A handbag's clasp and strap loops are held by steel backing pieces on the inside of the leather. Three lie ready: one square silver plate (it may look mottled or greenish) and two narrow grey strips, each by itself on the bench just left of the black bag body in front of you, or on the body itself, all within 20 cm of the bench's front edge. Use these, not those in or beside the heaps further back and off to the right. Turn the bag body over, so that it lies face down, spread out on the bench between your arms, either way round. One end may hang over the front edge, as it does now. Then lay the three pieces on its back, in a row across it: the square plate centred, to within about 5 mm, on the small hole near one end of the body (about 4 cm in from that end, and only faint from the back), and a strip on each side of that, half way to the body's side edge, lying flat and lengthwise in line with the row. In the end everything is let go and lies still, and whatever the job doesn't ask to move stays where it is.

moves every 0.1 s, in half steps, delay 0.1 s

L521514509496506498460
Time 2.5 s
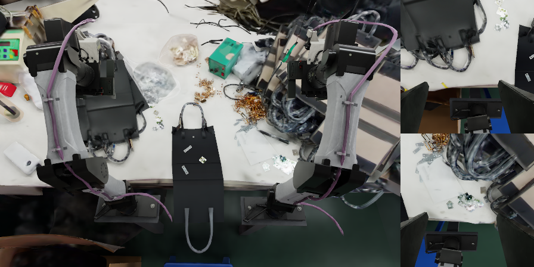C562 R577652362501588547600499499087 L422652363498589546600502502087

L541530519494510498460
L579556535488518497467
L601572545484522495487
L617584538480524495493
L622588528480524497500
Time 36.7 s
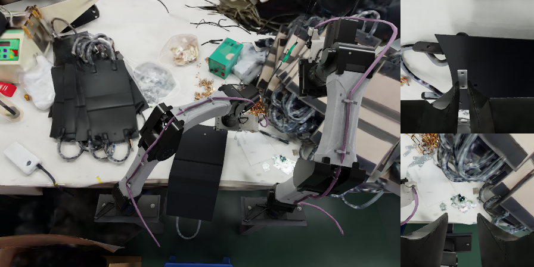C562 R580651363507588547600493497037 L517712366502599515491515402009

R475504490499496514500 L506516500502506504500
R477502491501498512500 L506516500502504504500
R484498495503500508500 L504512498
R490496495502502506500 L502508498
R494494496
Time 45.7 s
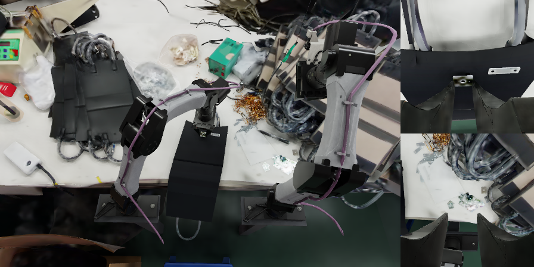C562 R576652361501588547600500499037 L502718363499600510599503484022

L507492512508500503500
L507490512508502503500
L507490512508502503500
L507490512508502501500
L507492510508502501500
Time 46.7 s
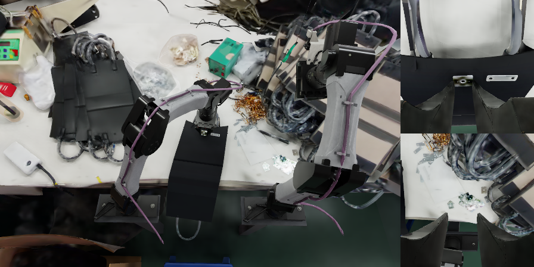C562 R576652361501588547600500499037 L503718364497599513599505485022

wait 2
L506498498
L508498493500502498500
L508498493
L506498496
L504498496500502500514
L502498498500500500513
L502498498500500500509
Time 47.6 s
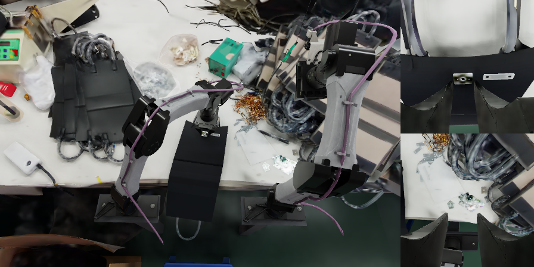C562 R576652361501588547600500499037 L504718364497599514599505484030

hold
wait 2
L500478496
L499456492
L461450493498508498500
L424454495496516496500
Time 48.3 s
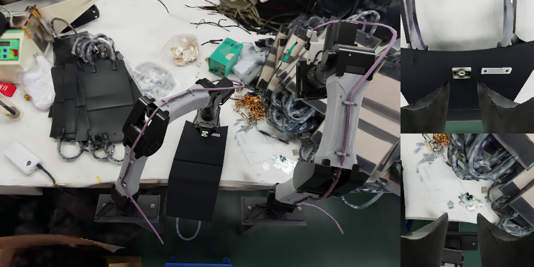C562 R576652361501588547600500499037 L504716363497599513599506484034

L375458490494526498492
L343470490490532499492
L335486487486538501495
L339498485486544499500
L345508484486546497500
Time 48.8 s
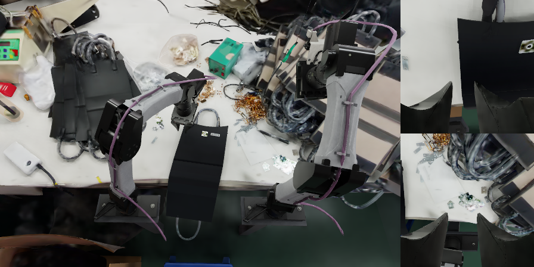C562 R576652361501588547600500499037 L478709363497599510596506473027

L348512482486548497500
L381536484490542495500
L413558486492538495500
L455564481492528495500
L479562479492520495500
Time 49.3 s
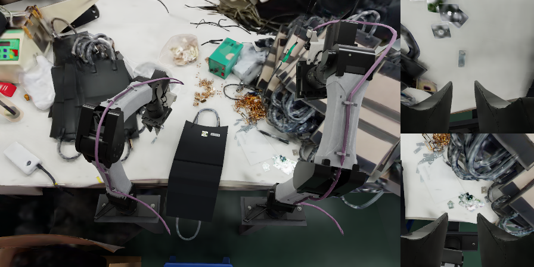C562 R576652361501588547600500499037 L453715364498600506589505455027

L493544480492512495500
L492532476488506497500
L492524476488504497500
L492522476490502497500
L492520476490502497500
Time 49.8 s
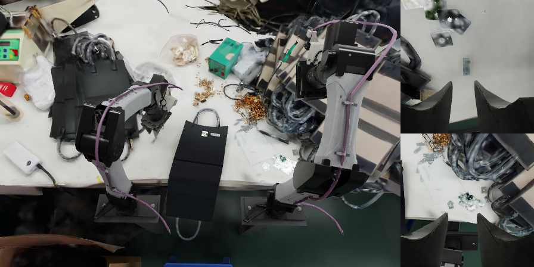C562 R576652361501588547600500499037 L452719364498600506587505450027

L492520476490502497500
L495514482492502497500
L499510490496502496500
L500506494
hold
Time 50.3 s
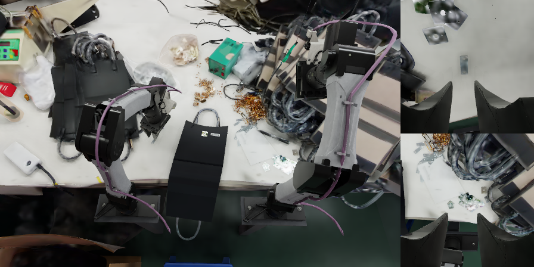C562 R576652361501588547600500499037 L451721362500600503586501449027

hold
hold
hold
L500516502496500502500
L500534502494500502500
L498542500492500503500
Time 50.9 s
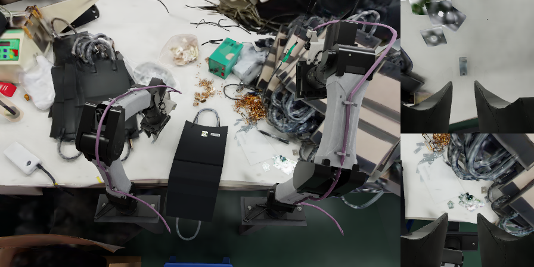C562 R576652361501588547600500499037 L451723362500600502586501449027

L498538498492500503500
L498528498494500502500
L500524498
L498522498496500502500
L498524498
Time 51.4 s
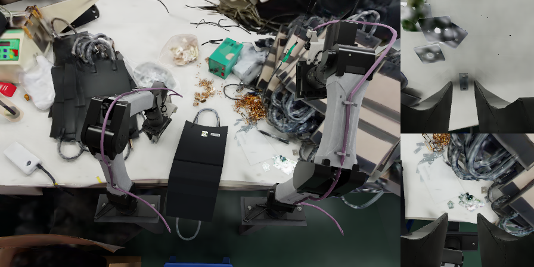C562 R576652361501588547600500499037 L451728362500600499586500449027

L498524498494500502482
L498524498494500502482
L498524496494500502490
L496522496494498504500
L496496496494498504500
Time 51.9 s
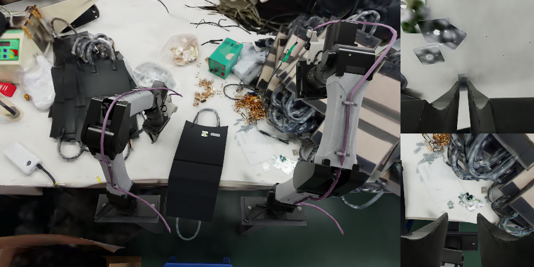C562 R576652361501588547600500499037 L451728362500600499586499449010

L496470496494500504500
L504424502496504504500
L515378519506510502500
L563384536518544501500
L601404539526578502500
L628440528524604504500
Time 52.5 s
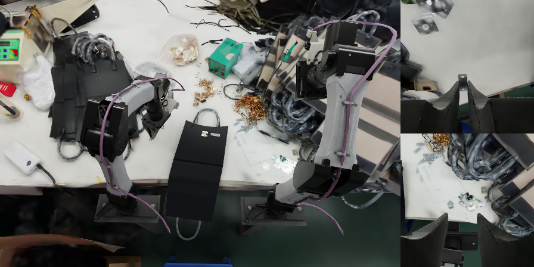C562 R576652361501588547600500499037 L455715360498600493580498440010

L628460520521612509500
L620476520521612509500
L620488522521612511500
L606504523519602509500
L600510529518592507500
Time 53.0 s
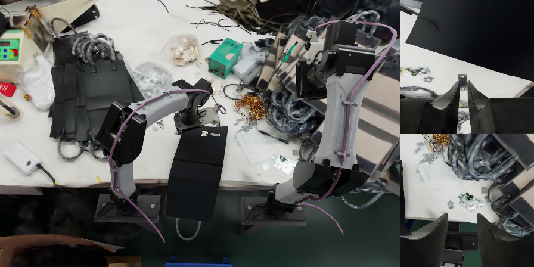C562 R576652361501588547600500499037 L482712361497600506520506402010

L564518528514564505500
L538526528512540505500
L517514521510520503500
L505508508506510506500
L500502500502506506500
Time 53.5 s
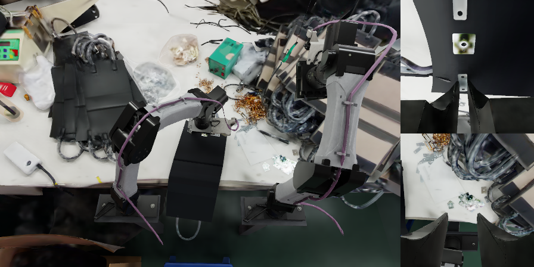C562 R576652361501588547600500499037 L492717365501599513487513402010

L500502500502504506500
L500502500502504506500
L500500500502502506500
L502500498
hold
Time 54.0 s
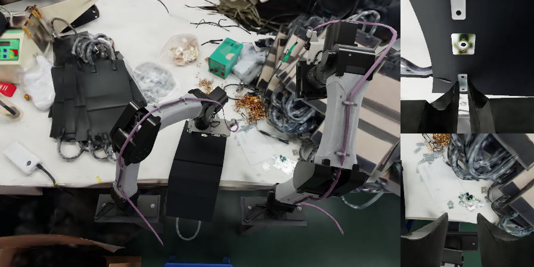C562 R576652361501588547600500499037 L492717366499599513485513402010

hold
hold
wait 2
L508498497500506500500
L514498493500512500500
L514498495500510500500
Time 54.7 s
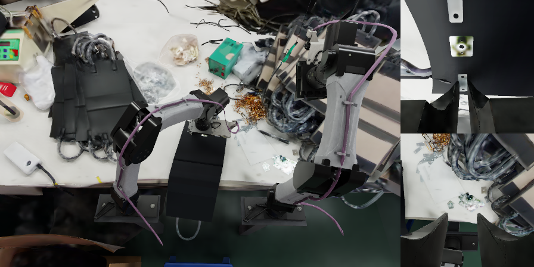C562 R576652361501588547600500499037 L493717365498599514483514402010

L508498497500508500500
L502496502500504500517
L502496502502502498517
L502496502502502498511
hold
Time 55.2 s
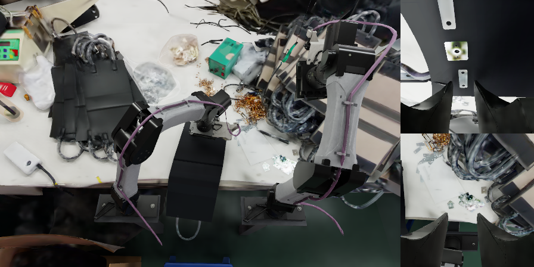C562 R576652361501588547600500499037 L494717364498599514480513403026

hold
hold
L500476498
L500454494
L474430496500480496500
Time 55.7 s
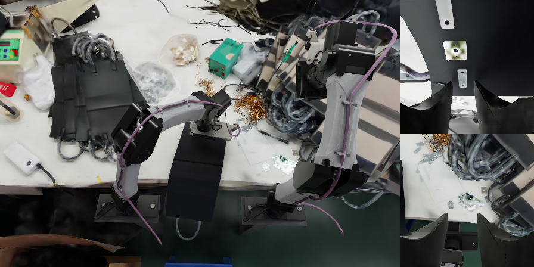C562 R576652361501588547600500499037 L493717363496599512479511403027

L454410505503458488500
L420404505503428484500
L392410507503404482500
L385420494501392480500
L388428477499386480500
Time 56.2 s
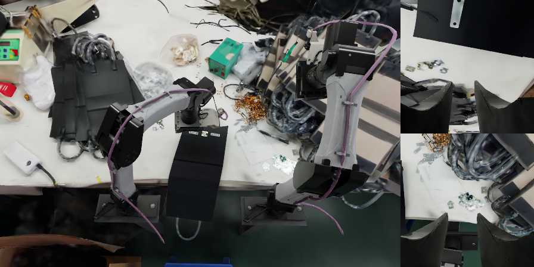C562 R576652361501588547600500499037 L476704362492599507512508401027

L401438461495390482500
L411448452493394484500
L435462450493410486500
L449470453495422486500
L476482468497448488500
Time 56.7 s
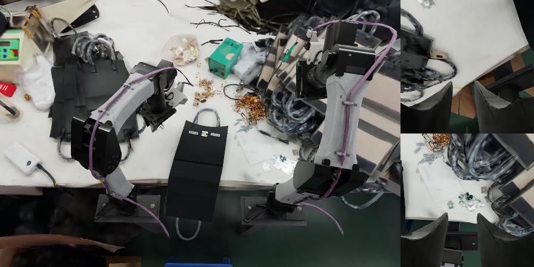C562 R576652361501588547600500499037 L455692356495600501569504428027

L493490478499468490500
L503498486497482492500
L501498486498488494500
L499498488498490494500
L499498490498490494500
